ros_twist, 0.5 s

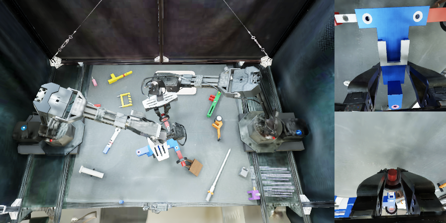R 71 -6 77, -25 -10 -96, 35 -94 1, 16. L -88 28 84, 0 0 -100, -94 -35 0, 44. Camera -319 -5 974, 41 -2 -91, -2 -100 2

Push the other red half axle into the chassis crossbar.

right_twist: {linear: {x: -0.006, y: -0.002, z: 0.000}, angular: {x: 0.00, y: 0.00, z: 0.00}}
right_gripper: {position: 0.000}
left_twist: {linear: {x: -0.001, y: 0.000, z: 0.000}, angular: {x: 0.00, y: 0.00, z: 0.00}}
left_gripper: {position: 0.000}
